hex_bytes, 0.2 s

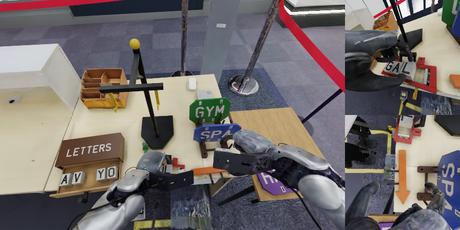R 155 468 174, -32 95 -1, -10 -2 99, 77, tips 72 59 132, 64 161 132, 38 110 68, 21 117 74, -1 120 70. L -40 597 163, 30 95 -3, -3 -3 -100, 32, tips 54 -109 131, 45 -158 139, 17 -115 74, -1 -124 83, -22 -128 77. Camera 638, -3 82 58, 100 3 0

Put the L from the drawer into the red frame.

8008008008008008003F68008008008008008008008008008008008008008008007E27FA81F8857F6813FFF800800800800800800800800800800800800800800800
